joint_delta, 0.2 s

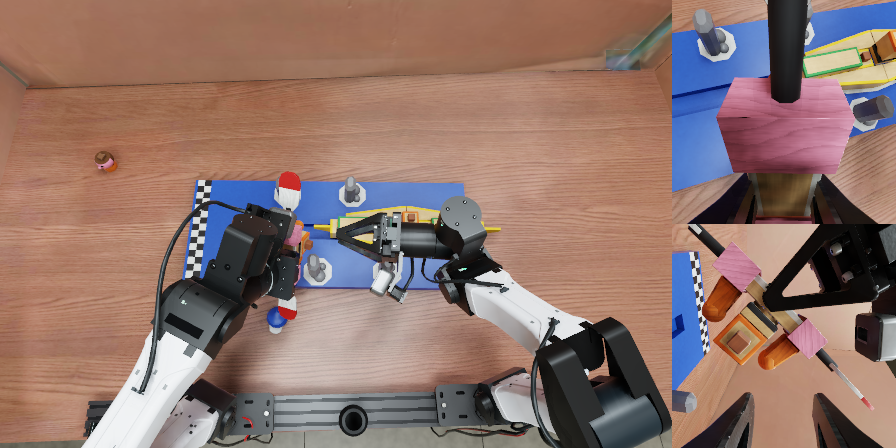R joints 21 85 32 45 -62 -103, 269 10 228, 12 99 -7, -11 8 99, 35. L joints -28 60 54 -48 2 -13, 243 108 211, 50 -31 -81, -33 -93 16, 31. Camera 32 32 909, 36 -1 -93, -4 -100 0

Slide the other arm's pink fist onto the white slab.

R502451515363530563501 L538387390598551486486
